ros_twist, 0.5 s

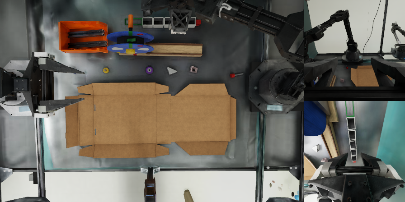R 244 -94 88, 6 0 -100, 100 -5 6, 49. L -4 177 328, -2 -100 1, -100 2 0, 54. Camera -22 5 864, -3 -1 -100, 0 -100 1

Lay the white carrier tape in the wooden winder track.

right_twist: {linear: {x: 0.007, y: 0.024, z: -0.017}, angular: {x: -0.02, y: 0.06, z: 0.09}}
right_gripper: {position: 0.050}
left_twist: {linear: {x: 0.000, y: 0.000, z: 0.000}, angular: {x: 0.00, y: 0.00, z: 0.00}}
left_gripper: {position: 0.054}
